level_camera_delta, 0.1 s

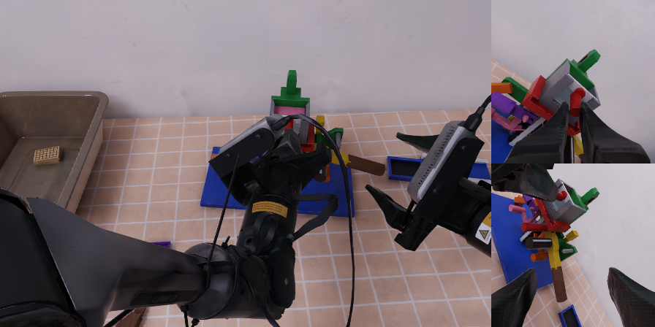R 174 381 348, -45 28 85, 47 -73 49, 67. L 46 386 403, 21 7 97, 71 -70 -11, 11. Camera 543, -2 73 68, 100 3 0

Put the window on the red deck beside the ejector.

R540512560479527512493 L500499500500500499515
